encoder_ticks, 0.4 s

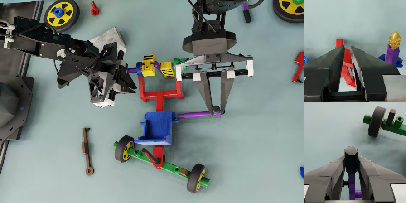R joints -25 18 27 52 88 -145, -27 -150 104, -88 -5 -47, -6 100 2, 13. L joints 10 8 35 -20 25 -150, 44 65 49, -5 -39 -92, 100 -6 -3, 6. Camera -244 -205 707, 34 29 -89, 10 -96 -27
1759,2258,2360,2637,3044,400,13,2160,2140,2443,1815,2336,336,6

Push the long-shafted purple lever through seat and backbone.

1764,2269,2351,2644,3045,401,1,2164,2161,2431,1772,2329,381,5
